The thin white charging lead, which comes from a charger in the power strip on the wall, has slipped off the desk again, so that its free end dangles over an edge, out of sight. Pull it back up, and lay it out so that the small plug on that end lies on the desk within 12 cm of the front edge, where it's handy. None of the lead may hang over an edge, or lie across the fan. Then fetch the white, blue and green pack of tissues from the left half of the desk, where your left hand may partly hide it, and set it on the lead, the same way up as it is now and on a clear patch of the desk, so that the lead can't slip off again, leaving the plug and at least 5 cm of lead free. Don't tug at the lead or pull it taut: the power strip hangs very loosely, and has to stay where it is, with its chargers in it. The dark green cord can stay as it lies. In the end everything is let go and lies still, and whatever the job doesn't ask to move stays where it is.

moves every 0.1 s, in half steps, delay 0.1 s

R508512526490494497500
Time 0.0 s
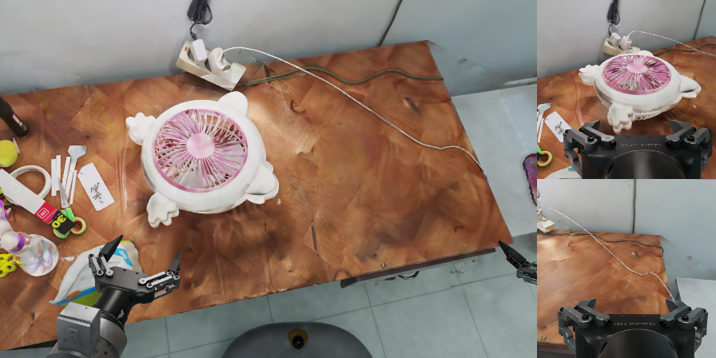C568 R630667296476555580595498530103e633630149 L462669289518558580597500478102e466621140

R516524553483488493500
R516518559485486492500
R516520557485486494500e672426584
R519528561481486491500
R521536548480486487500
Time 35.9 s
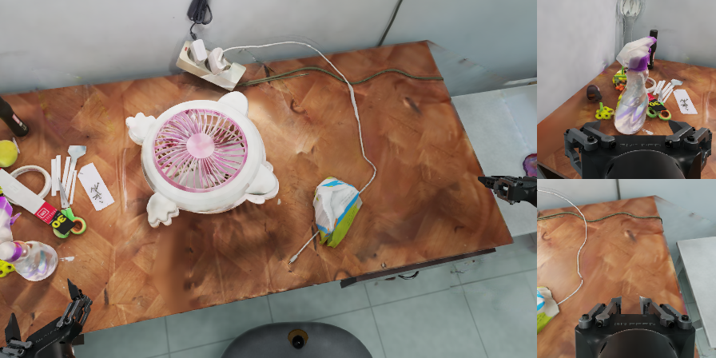C568 R621671324486582556599508512027e691582216 L410684267449547572581499559101e450595137

L489504492500498500500
L491502493e509504495
L495500495
hold
hold
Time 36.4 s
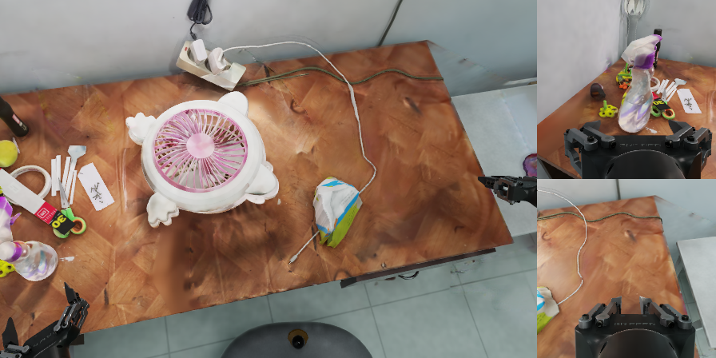C568 R621671324486582556599508512027e691582216 L409685266448548571580499560101e451597137

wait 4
L491520521500500512500
L482538542500502524500
L480550550498502524500
L475550543498500524500
L473542543498500514500
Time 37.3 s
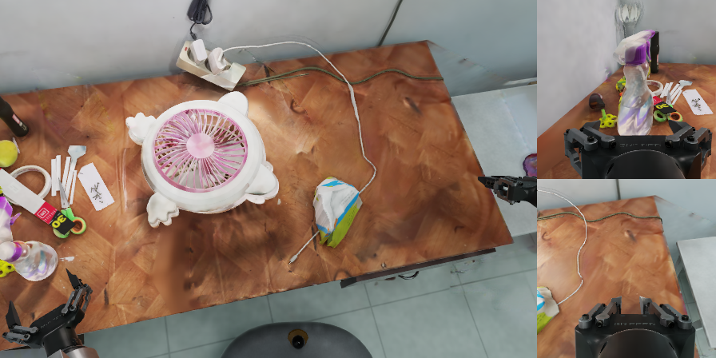C568 R621671324486582556599508512027e691582216 L405691274442538572580512559101e448609143

L473534534
L478516523
L483514518
L485516518
L485512520e500520512
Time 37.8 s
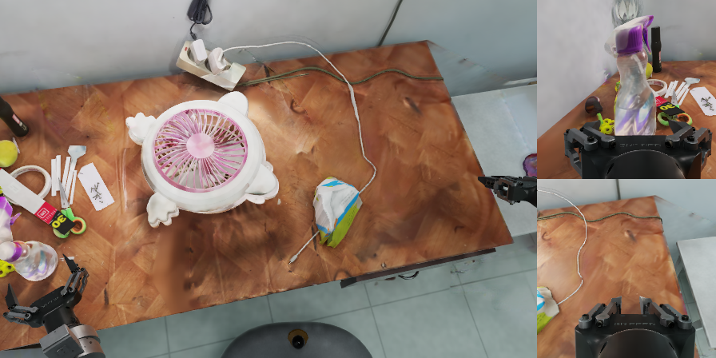C568 R621671324486582556599508512027e691582216 L399697282440536571579515559101e445619150

L490512515e502516510
L489508508
L491506507
L493506509
L492506511
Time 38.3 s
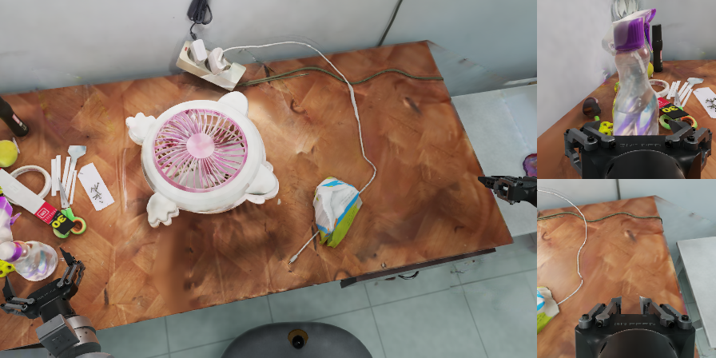C568 R621671324486582556599508512027e691582216 L396699285440536571579515559101e444622153

L492508511
L497506508
L500504502500500500494
L502504500500500500494
L502502500500500500488
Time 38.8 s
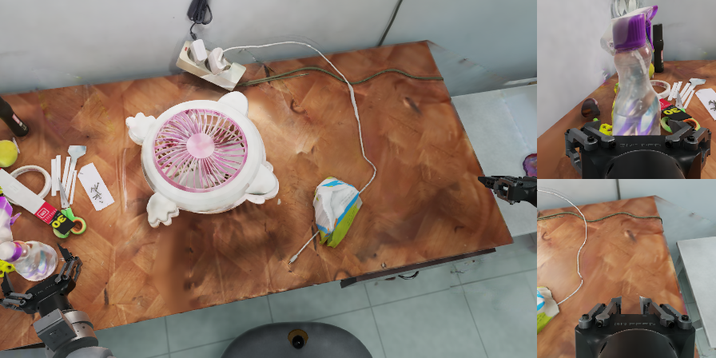C568 R621671324486582556599508512027e691582216 L395700287440536571579515559096e443623154

L502502500500500500488
L502502498500500500488
L500500500500500500488
L500500500500500500488
L500500498500500500488
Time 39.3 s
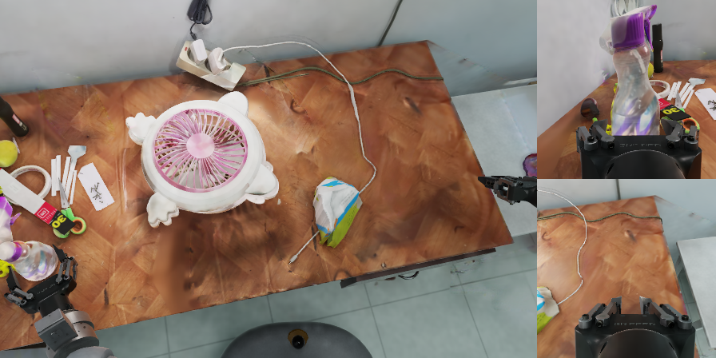C568 R621671324486582556599508512027e691582216 L395700287440536571579515559079e443623155

L500500500500500500488
L500500500500500500488
L500502500500500500488
L500502500500500500494
L500500500500500500494
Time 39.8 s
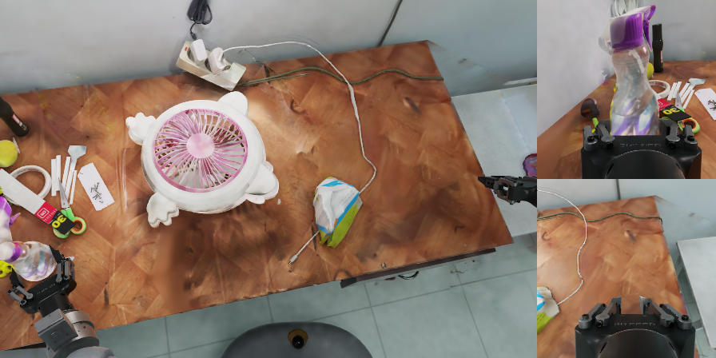C568 R621671324486582556599508512027e691582216 L395700287440536571579515559069e444624155

L500500500500500500494
L500500500500500500504
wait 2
L500500502500488500500
L499500504500476500500
L507502509500474498500
L509502509500474498500
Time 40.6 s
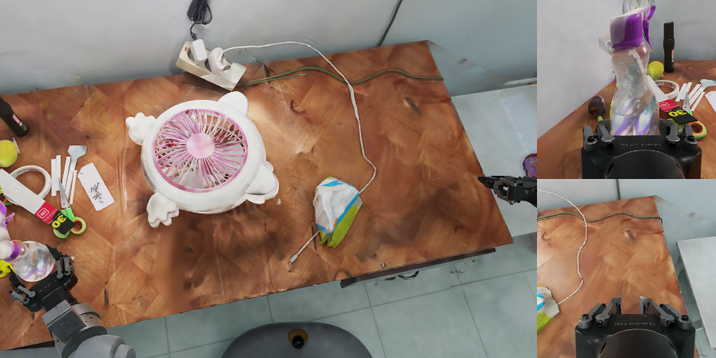C568 R621671324486582556599508512027e691582216 L394700287430536562570516570069e447631158

L507500509500474498500
L507500509500474498500
L507502507502486498500
L505502507
hold
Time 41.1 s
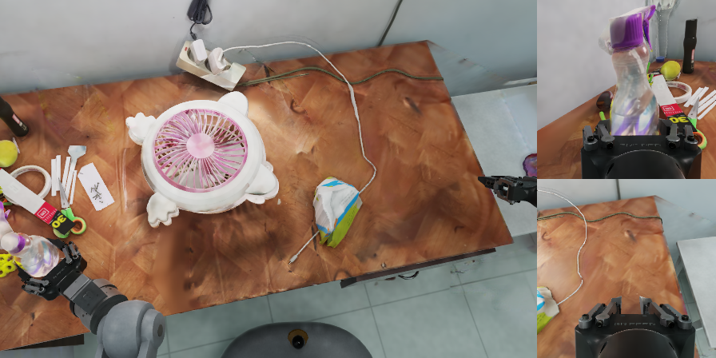C568 R621671324486582556599508512027e691582216 L395700289421536550558515580069e453641164

hold
hold
L500500500500500500519
L500500500500500500519
L500500500500500500515
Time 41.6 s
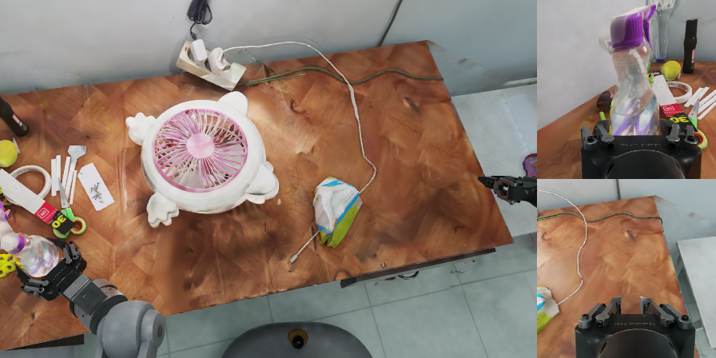C568 R621671324486582556599508512027e691582216 L395700288421536550558515580083e453641164

L502500500500500500505
hold
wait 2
L518490490
L535482479
L549480473
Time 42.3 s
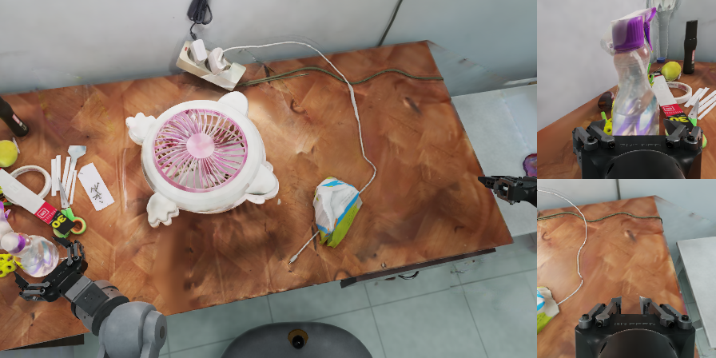C568 R621671324486582556599508512027e691582216 L396699287421536549557515581087e453640163

L548478475
L546462476
L544446478
L541432480
L541426480
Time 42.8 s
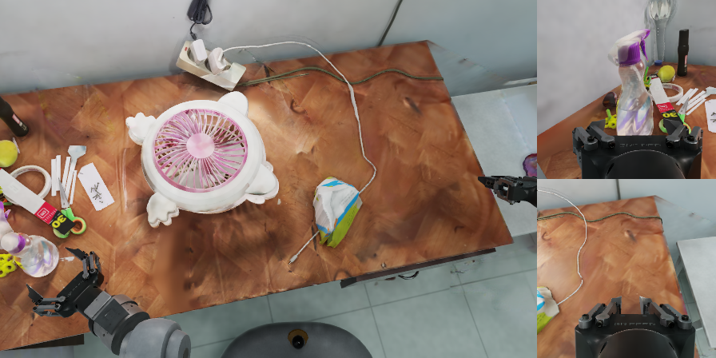C568 R621671324486582556599508512027e691582216 L408690280421536549557516580087e457636156

L524452489e517488478
L508482499e513500492
hold
hold
hold
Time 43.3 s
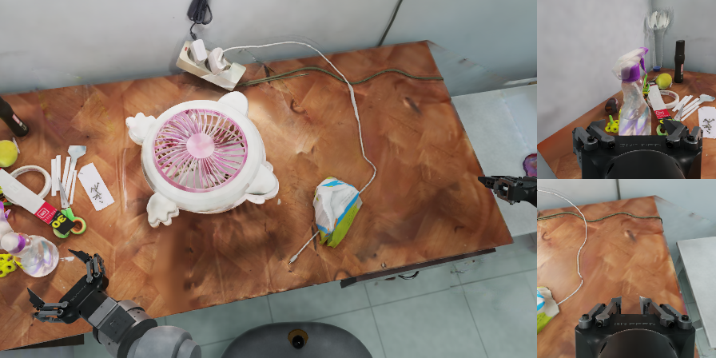C568 R621671324486582556599508512027e691582216 L412683278421536550558515580087e459634152

hold
hold
hold
hold
hold
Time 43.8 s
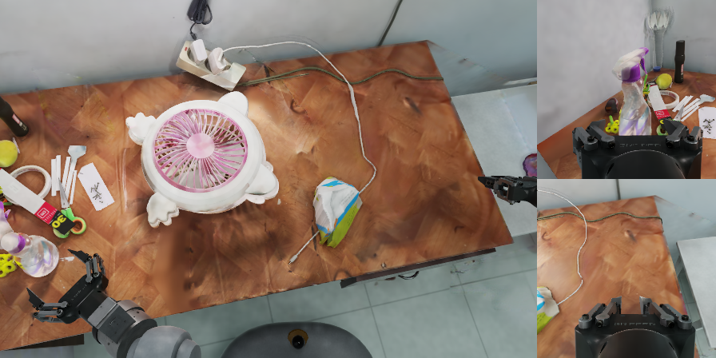C568 R621671324486582556599508512027e691582216 L412683278421536550558515580087e459634152

hold
hold
hold
hold
hold
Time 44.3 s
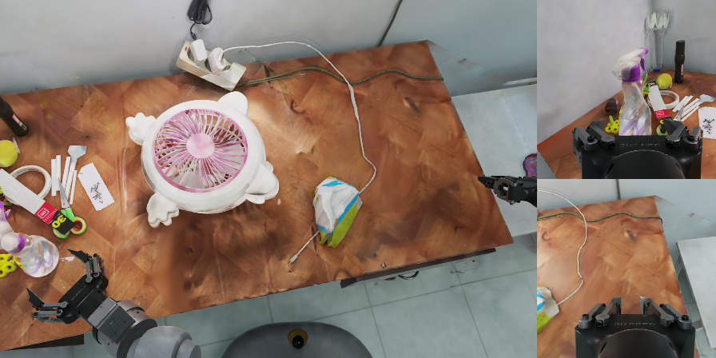C568 R621671324486582556599508512027e691582216 L412682278421536550558515580087e459634152

done
